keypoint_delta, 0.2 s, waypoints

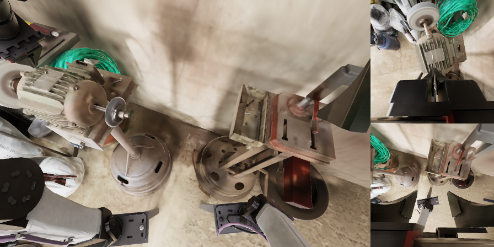R 287 197 127, 8 71 70, 99 0 -12, 87. L -352 247 287, -60 73 33, 50 1 87, 3. Camera 1552, 3 88 47, 100 -4 0

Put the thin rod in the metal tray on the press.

R500500500500500500500500500 L503500502495499493500499501
